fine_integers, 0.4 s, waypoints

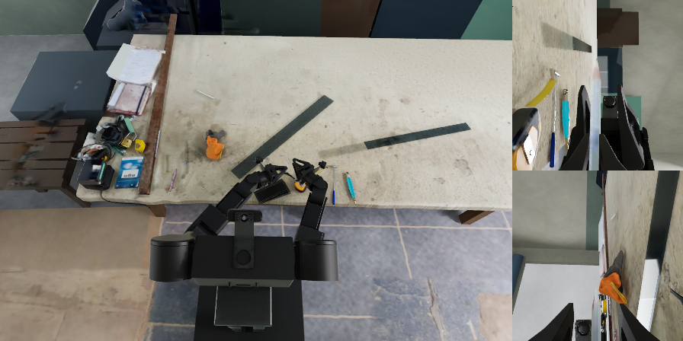R 519 -202 123, 79 60 -5, -1 -7 -100, 31. L 486 -154 121, 47 -88 -6, -3 -8 100, 6. Camera -190 -35 1278, 50 1 -87, 2 -100 0
51932,-20170,12319,-15224,7054,-7433,3081,48560,-15418,12097,16121,3476,4228,611

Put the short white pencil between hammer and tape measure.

52157,-18294,12180,-15341,6939,-7403,3242,48549,-15414,12091,16122,3477,4227,65
